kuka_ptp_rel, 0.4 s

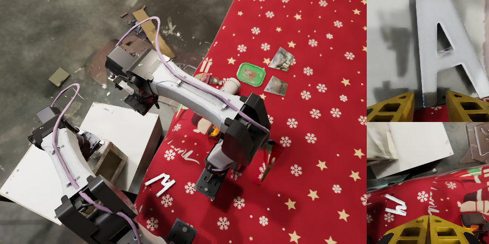R joints -5 84 79 -71 0 0, 298 -184 543, 24 -2 -97, -8 -100 0, 0. L joints -19 122 102 -68 0 -13, 394 25 432, 2 -1 -100, -10 -99 0, 29. Camera 37 19 1180, 18 -31 -93, -86 -50 0

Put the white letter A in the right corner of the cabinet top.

R: PTP_REL {A1 0.00, A2 0.09, A3 0.00, A4 0.00, A5 0.00, A6 0.00}
L: PTP_REL {A1 0.18, A2 -0.26, A3 -0.59, A4 0.57, A5 0.29, A6 0.11}
L: GRIP(29.3)
